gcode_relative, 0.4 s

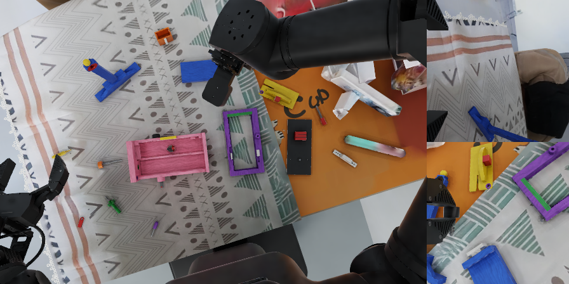R 437 -222 65, 0 -33 -94, 72 65 -23, 18. L 369 356 122, 78 -18 -60, -23 -97 -2, 108. Camera 271 -55 808, -1 -1 -100, -31 -95 1

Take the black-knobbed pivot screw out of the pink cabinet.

T1 G91 G1 X2.6 Y-4.3 Z-26.8 A-0.3 B0.1 C1.8 S31.1
